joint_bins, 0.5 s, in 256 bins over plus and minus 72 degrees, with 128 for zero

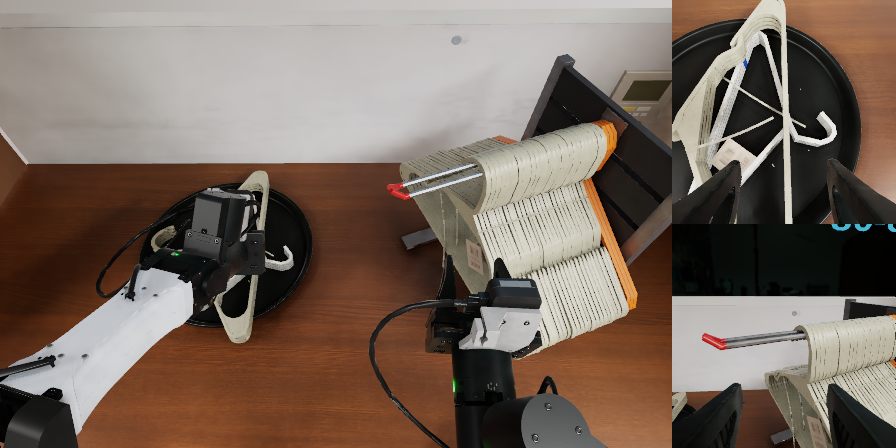R joints 56 37 30 23 58 -13, 243 -152 365, 99 -6 14, -6 -100 0, 52. L joints -15 89 60 -18 -11 -11, 416 168 155, 69 0 -72, 0 -100 0, 53. Camera -7 -7 779, 60 2 -80, 1 -100 -1

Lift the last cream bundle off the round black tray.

128 128 128 128 128 128 140 129 138 133 126 131 127 140
